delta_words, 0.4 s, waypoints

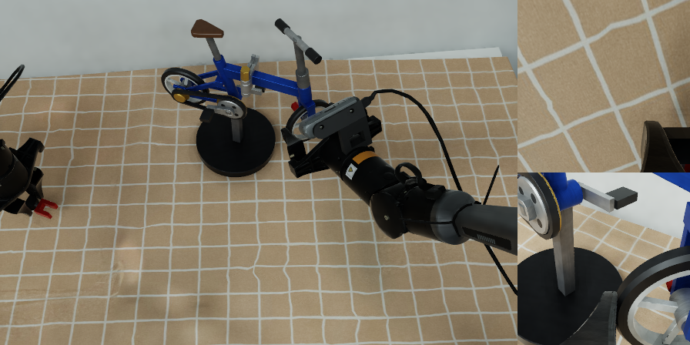R 80 647 443, -43 40 81, 87 -8 49, 79. L -366 732 353, -1 100 3, 37 -3 93, 25. Camera 776, 0 88 48, 100 0 0

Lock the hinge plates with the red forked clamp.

R right 0 tipaway 0 close 41 L up 10 near 1 tipaway 1 close 25
